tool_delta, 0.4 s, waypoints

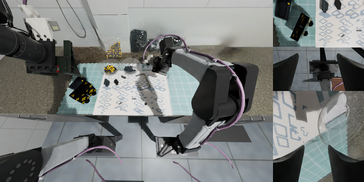R 195 471 406, 0 89 45, 33 -42 84, 53. L -274 249 205, 0 88 47, 100 0 -1, 87. Camera 561, -1 89 45, 100 1 0

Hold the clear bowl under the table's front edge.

R508510497497501498499
